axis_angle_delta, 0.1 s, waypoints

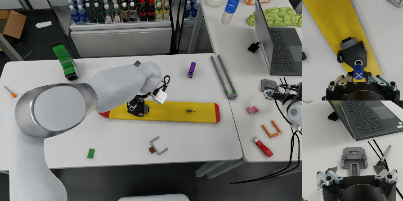R 645 -571 52, 68 -20 -71, -29 -96 0, 90. L 588 114 76, 17 30 -94, -87 49 0, 25. Camera 168 37 896, 47 -1 -88, -3 -100 0

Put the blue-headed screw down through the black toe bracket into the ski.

right position: 0.0 -0.1 0.0; rotation: -0.38 -0.73 0.56 0.5
left position: 0.1 0.2 -0.5; rotation: 0.19 -0.53 0.82 0.3; gripper: 1.1
